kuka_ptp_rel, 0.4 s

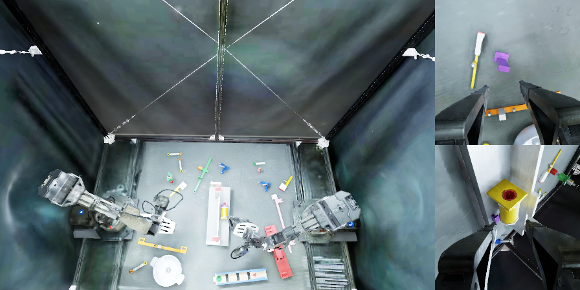R joints 24 8 41 -80 49 10, -2 -70 84, 54 60 -58, -3 71 70, 30. L joints -21 -17 44 17 63 -105, -38 231 105, 23 -10 -97, -24 -97 5, 33. Camera -219 19 1244, 45 -2 -89, 1 -100 2

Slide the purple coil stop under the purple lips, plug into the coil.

R: GRIP(29.2)
L: PTP_REL {A1 2.78, A2 0.61, A3 -1.09, A4 -3.11, A5 0.98, A6 -10.91}
L: GRIP(31.5)
